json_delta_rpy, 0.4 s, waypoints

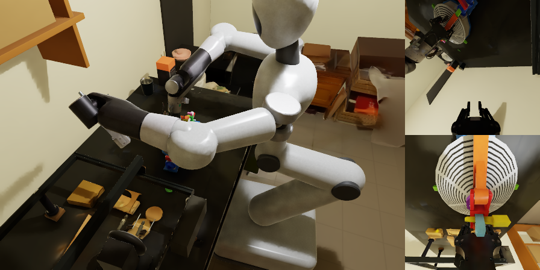R 418 92 129, -1 25 -97, -100 -3 1, 32. L 633 222 374, 41 -75 -52, 63 64 -43, 25. Camera 44 879 976, 21 -69 -69, -96 -29 0

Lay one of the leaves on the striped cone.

{"right": {"position": {"x": 24.5, "y": -50.0, "z": 89.5}, "rotation": {"roll": 3.8, "pitch": -5.3, "yaw": -8.1}, "grip": 0.54}, "left": {"grip": 0.38}}
